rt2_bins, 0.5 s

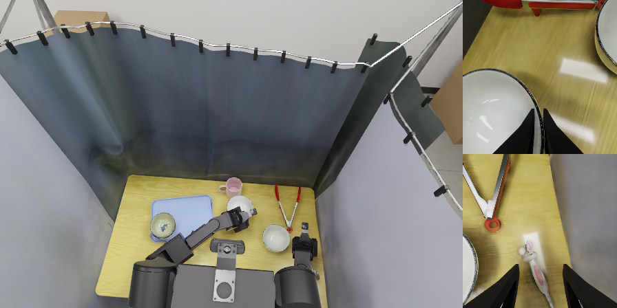R 290 -341 104, 57 -30 -76, -14 -95 28, 45. L 385 -73 82, 42 -49 -76, -89 -40 -22, 9. Camera -137 -8 1357, 57 2 -82, 7 -100 2

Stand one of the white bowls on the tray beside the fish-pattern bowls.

0 128 128 128 128 128 128 142 140 225 143 130 127 230 255
